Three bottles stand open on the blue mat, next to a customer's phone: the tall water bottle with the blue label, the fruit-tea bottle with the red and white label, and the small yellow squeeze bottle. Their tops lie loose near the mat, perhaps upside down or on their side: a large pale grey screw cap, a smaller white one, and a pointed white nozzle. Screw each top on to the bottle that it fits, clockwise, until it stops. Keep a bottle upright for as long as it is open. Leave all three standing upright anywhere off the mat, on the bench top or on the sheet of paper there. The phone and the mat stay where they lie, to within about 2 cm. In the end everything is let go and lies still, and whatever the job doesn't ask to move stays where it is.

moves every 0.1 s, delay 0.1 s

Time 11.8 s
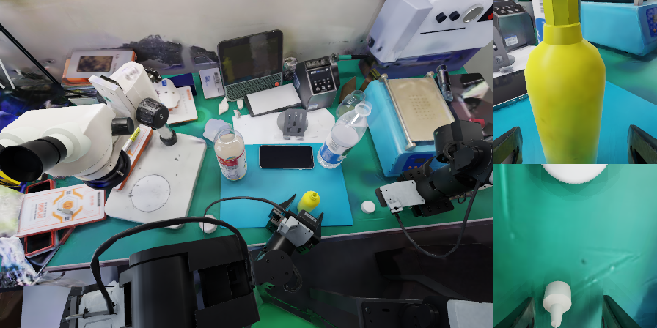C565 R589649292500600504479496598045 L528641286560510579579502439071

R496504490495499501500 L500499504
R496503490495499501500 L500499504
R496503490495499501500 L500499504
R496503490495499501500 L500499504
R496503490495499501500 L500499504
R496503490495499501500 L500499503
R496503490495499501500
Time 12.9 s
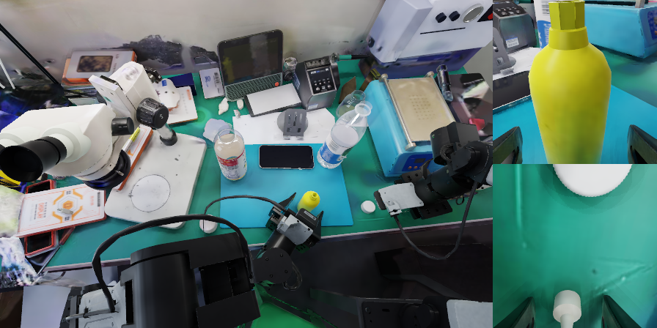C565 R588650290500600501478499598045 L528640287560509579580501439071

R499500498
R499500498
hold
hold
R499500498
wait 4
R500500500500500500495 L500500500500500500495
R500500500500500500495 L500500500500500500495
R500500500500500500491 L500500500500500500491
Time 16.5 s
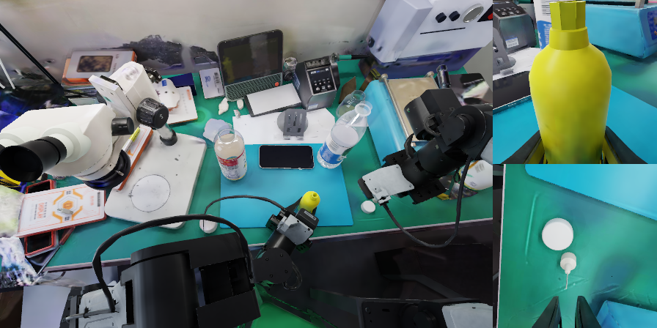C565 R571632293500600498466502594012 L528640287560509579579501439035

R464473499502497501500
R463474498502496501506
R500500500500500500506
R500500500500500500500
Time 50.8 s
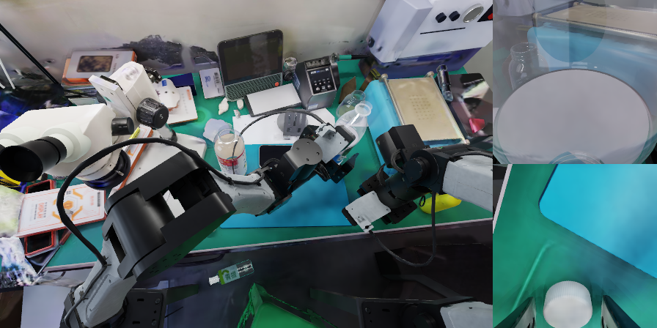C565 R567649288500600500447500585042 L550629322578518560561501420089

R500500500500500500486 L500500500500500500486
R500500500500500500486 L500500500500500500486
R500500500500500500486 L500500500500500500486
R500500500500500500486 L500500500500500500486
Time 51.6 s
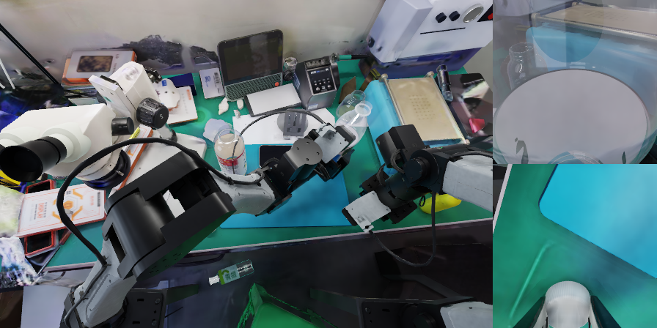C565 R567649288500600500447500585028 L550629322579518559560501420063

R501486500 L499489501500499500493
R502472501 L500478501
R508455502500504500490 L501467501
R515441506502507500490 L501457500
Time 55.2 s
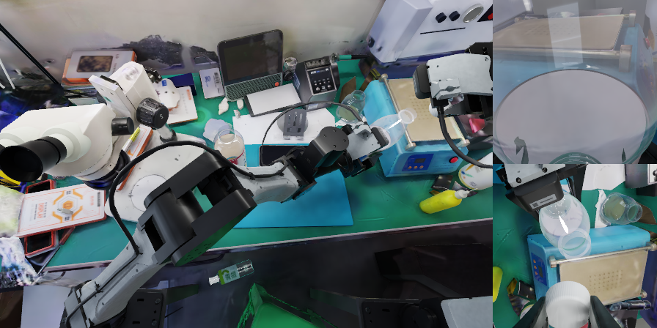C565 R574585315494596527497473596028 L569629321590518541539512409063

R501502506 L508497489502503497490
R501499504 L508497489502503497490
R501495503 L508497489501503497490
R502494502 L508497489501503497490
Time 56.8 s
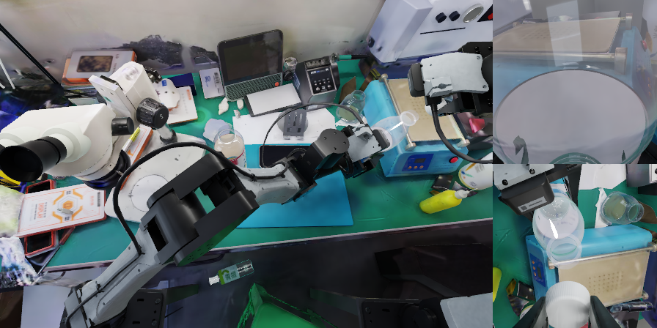C565 R574586316495597525497474597028 L569629320590515540539513409063

L504498493
R494501501499500501490 L504498493
R488503502 L504498493
R486507502497500501490 L504498493
R487512502495500501490 L504498493
R494514503494501501490 L504498494
R497515503494501501490 L503498495
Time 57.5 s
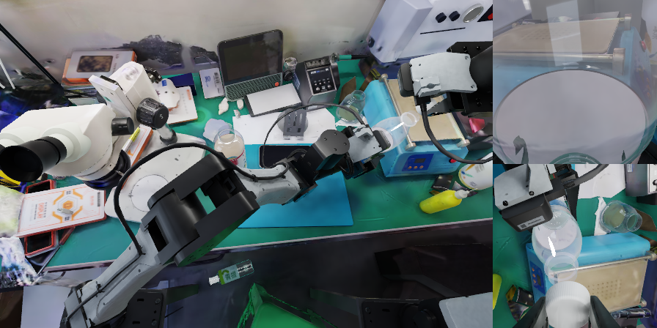C565 R570587317494597525496475597028 L570629320590515540539513409063

R499514502494501500490 L502498496
R499513500494500500490 L501498497
R499513500494500500490 L501498498
R499513499493500500490 L501498498
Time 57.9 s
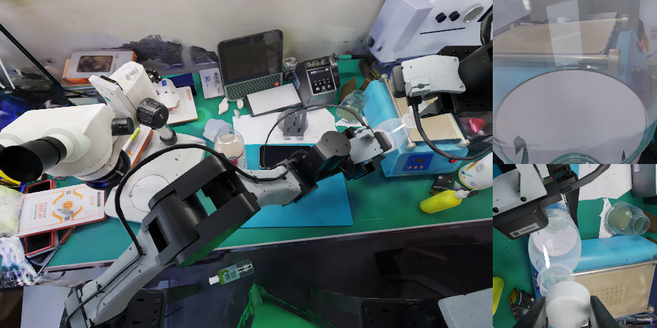C565 R570590318494598521497479598028 L570629319590515540538514409063

R499514499493500500490 L501498498
R499514500493500500490 L501498498
R499514499494500500490 L501498498
R499517500494500500490 L501498498
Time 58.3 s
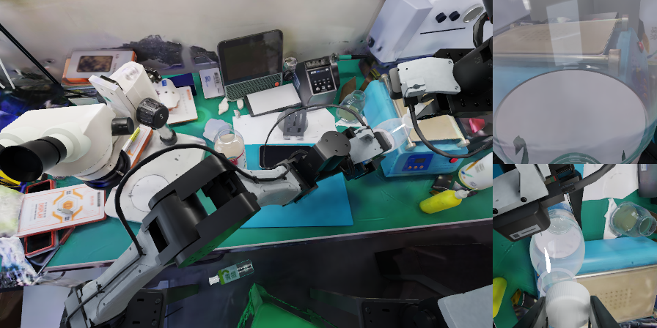C565 R570592318495598518497482598028 L570629319590515540538513409063

R499518501495500500490 L501498497
R498521502495500501490 L501498498
R498520502496500501490 L501498497
R498515504 L501498497
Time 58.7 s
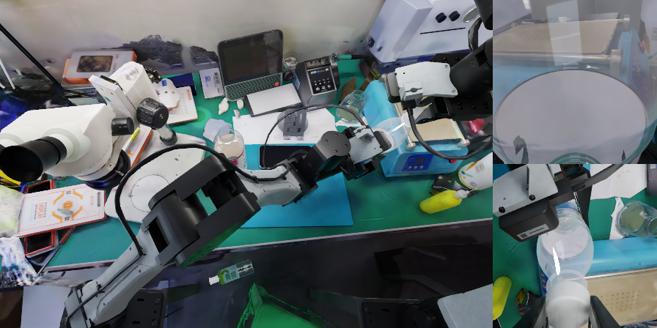C565 R570594317495599515497485599028 L570629319590515541539512409063

R498511503 L501498497
R498511503 L501498497
R498511503 L501498497
R498511503 L501498497
R498511503 L501498497
R498511503 L501498497
R498511503 L501498497
R498511503 L501498497
R498511503 L501498497
R498511503 L501498497
R498511503 L501498498
R498511503 L501498498
R498511503 L501499498
R498511503 L501499498
R498511503 L501498498
R498511503 L501498498
R498511503 L501498498
R498511503 L501498498
R498511503 L501498498
R498511503 L501499498
R498511503497523504490 L501499498
R498511503496546508490 L501499498
R498511503495565511490 L501499498
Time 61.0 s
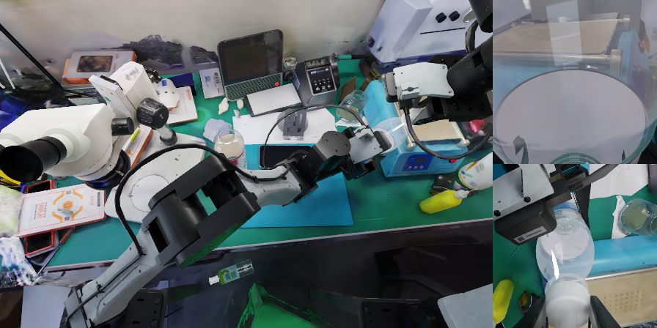C565 R570594317495599515507485599028 L570629319590515541539512409063

R498511503494575512490 L501499498
R498511503494580513490 L501499498
R498509504495582513490
R498509505495583513490
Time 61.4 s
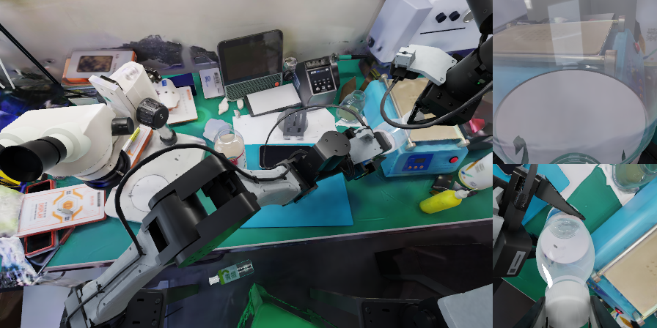C565 R570595316496599514570493571028 L570629319591515538537512408063

R497508505495584513490 L499499502
R500500500500500500490 L499498504501497500490
R500500500500500500490 L498499506501494500490
R500500502501496500490 L497498509502492500490
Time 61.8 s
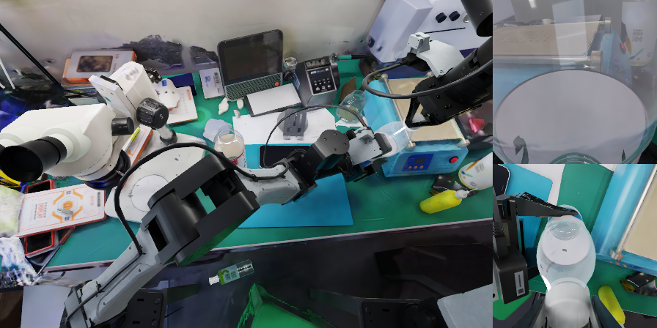C565 R571595315498599512593497537029 L571629317593515533531511406063

R499500502 L497498510502493500490
R499500503 L496499510502493500490
R499500503 L496498510501493500490
R499500503501497501490 L496498510502493500490
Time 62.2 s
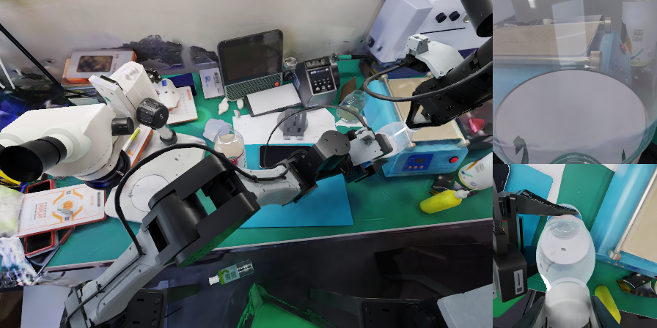C565 R571595315499599511591497541029 L571629316593515533532511406063

R499500503501494500490 L496498510502493500490
R499500503501494500514 L496498510502493500490
R499500503501495501505 L496498510502493500490
R499500503501497501500 L496499510501493500490
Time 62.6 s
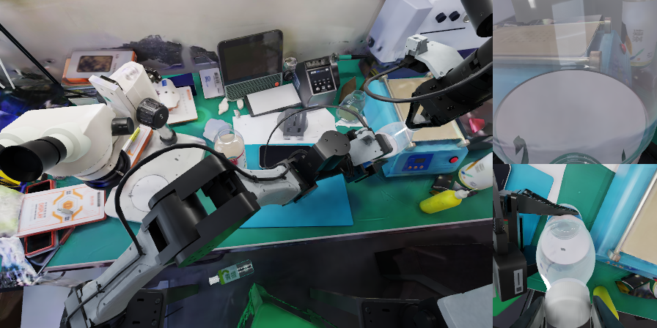C565 R571595315499599511590496543035 L571629316593515533532511406063

R499500503501497501495 L496499511501493500490
R499500503 L495499511500494500490
R499500503 L494499512500494500490
R499500503 L494498512500495500490
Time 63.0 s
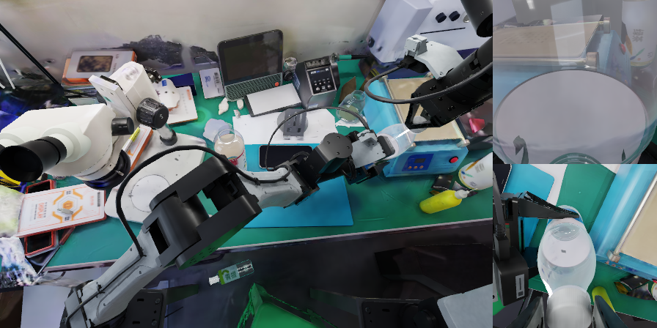C565 R571595315499599511590496544034 L572629316593515534533512406063

R499500503 L494499512500495500490
R499500503 L494499512500495500490
R499500502501500501466 L494499512500495500490
R499501501500500501466 L494499512500495500490
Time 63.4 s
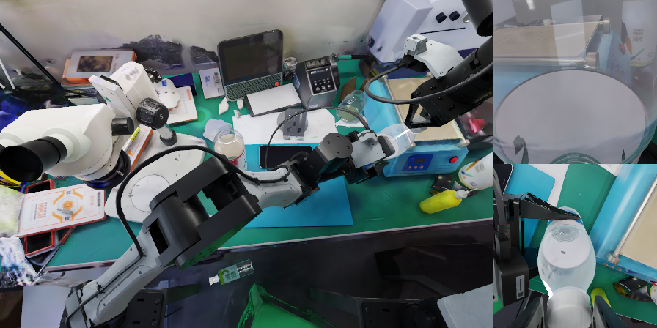C565 R571595315498599512589496545031 L572629316593515534533512406063

R499501500500500501471 L494499512500495500490
R499501500500500501471 L494499511500495500490
R499501500500500501471 L495499511500495500490
R499504501 L495499510500496500490
R499507501 L495499510500496500490
R499509501 L495499510500496500490
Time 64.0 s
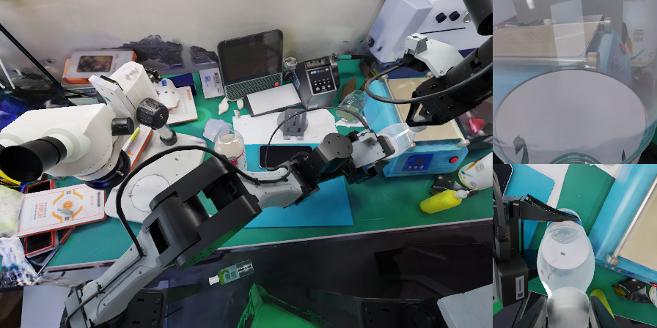C565 R571595316498599513589496545028 L572629316593515535533512406063

R499509500499524504490 L495499509501496500490
R499509500497547507490 L496499509501496500490
R499509499496566510490 L495499509501497500490
R499509498495576512490 L496499509501497500490
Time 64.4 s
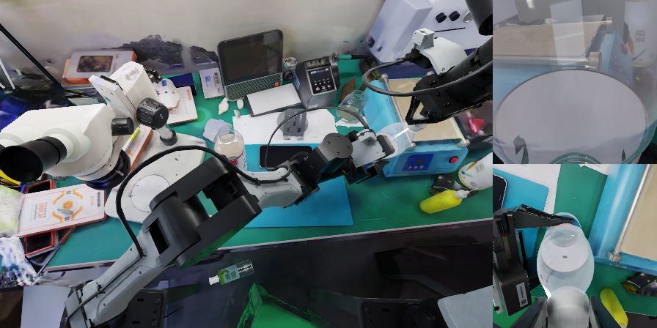C565 R571595316499599515597498524028 L572629316592515535534511407063

R497509498495581513490 L496499509501497500490
R496509498495585514490 L496498509501497500490
R495509498495586514490 L496498509501497500490
R493509498495587515490 L496499508501497500490
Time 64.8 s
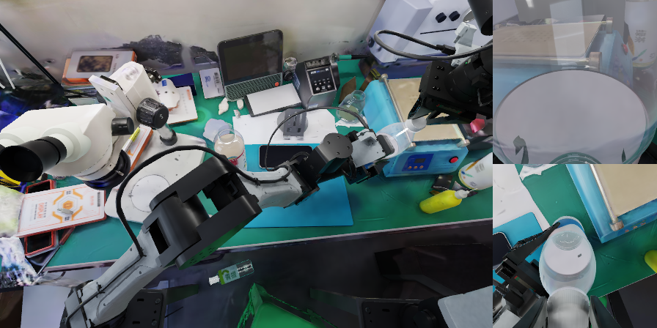C565 R573595316500599514592505461028 L572629316592515535534511407063

R492509499496587515490 L496499508502497500490
R500500500500500500490 L496498509502497500490
R500500500500500500490 L496499509502496501490
R499500500500494500490 L496499509502496501490
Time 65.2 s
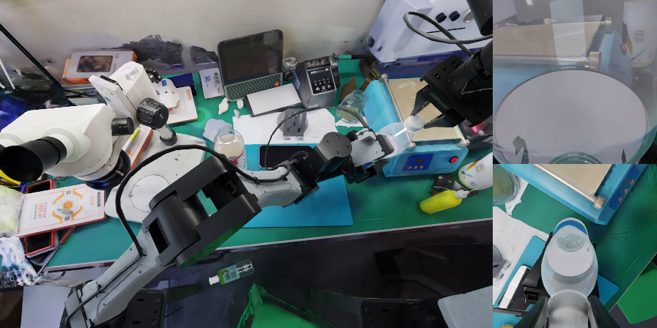C565 R573595315502599513558509419028 L572629316593515535533510406063

L496499508502496500490
L496499508502496500490
R499500500500501501514 L496499508502496500490
R499500500500501501514 L496499508502496501490
R499500500500501501513 L496499508502496501490
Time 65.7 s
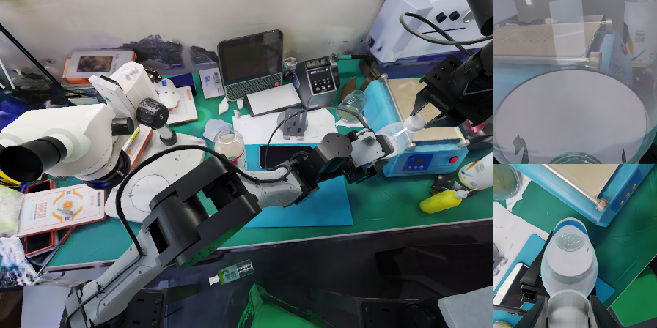C565 R573595315501599513560510421034 L572629316592515535534510406063

L496499509502497500490
R502500500 L496499508502497500490
R502500500 L496499508502497500490
R500502498 L496498508502497500490
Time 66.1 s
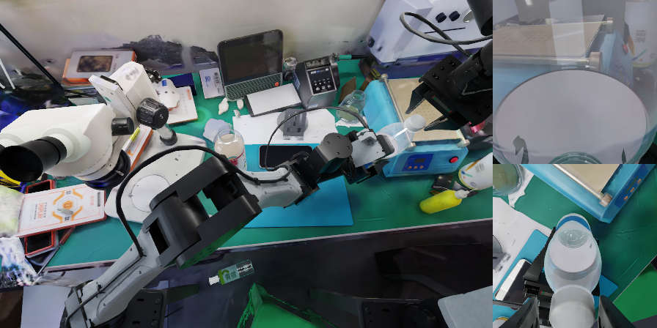C565 R572595315500599513560511421040 L572629316592515535534511407063

R497503497 L496499508502497500490
R495504495 L496499508502497500490
R493505493 L496499508502497500490
R495503493 L496499508502497500490
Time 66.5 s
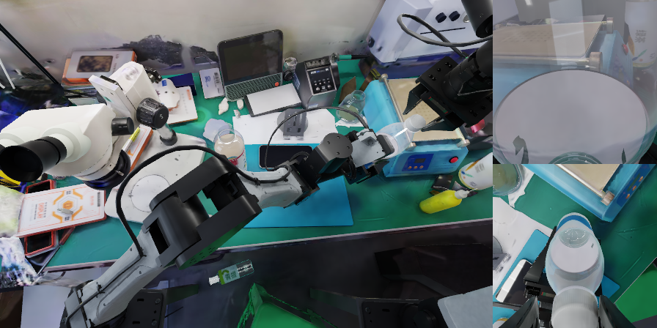C565 R571596315500599512559510420040 L572629316592515535534511407063

R498499495 L496499508502497500490
R500497496 L496499508502497500490
R501498496 L496499508502497500490
R501498496 L496499507502497500490
